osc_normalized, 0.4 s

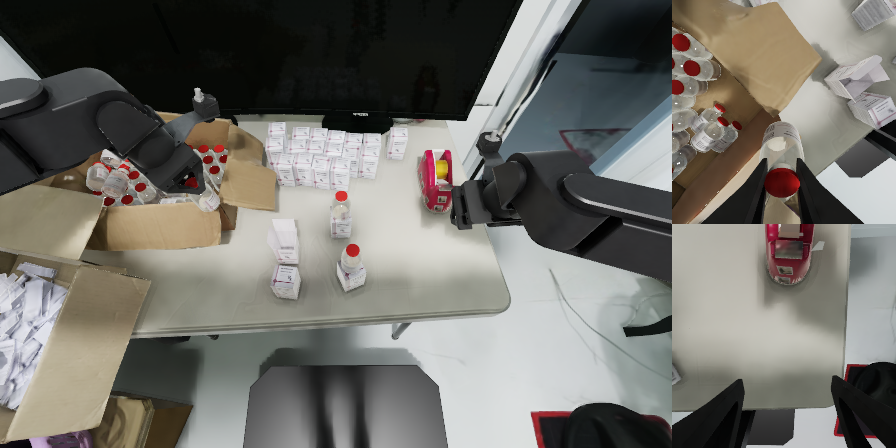R 485 -213 149, 26 1 -97, 7 -100 1, 66. L 514 252 207, 13 -14 -98, -68 -74 2, 22. Base. Camera 220 25 591, 49 0 -87, -1 -100 0

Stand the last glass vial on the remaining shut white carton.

[0.000, 0.000, 0.000, 0.000, 0.000, 0.000, -0.34, -0.262, -0.216, 0.019, -0.004, -0.009, -0.384, 0.65, 0.000, 0.000, 0.000]
